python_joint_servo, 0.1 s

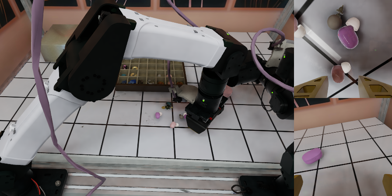R joints -5 90 12 65 2 7, 362 -337 101, 97 -11 -22, -13 -98 -11, 93. L joints -69 139 119 -69 0 -117, 176 -136 25, 1 -2 -100, 75 -66 2, 29. Camera -151 4 468, 69 3 -72, 3 -100 -1
right.servo_j([-0.082, 1.563, 0.208, 1.134, 0.036, 0.127])
right.gripper.move(0.093)
left.servo_j([-1.203, 2.418, 2.071, -1.200, -0.003, -2.044])
left.gripper.move(0.029)

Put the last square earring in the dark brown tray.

left.servo_j([-1.205, 2.426, 2.203, -1.340, -0.001, -1.915])
left.gripper.move(0.036)
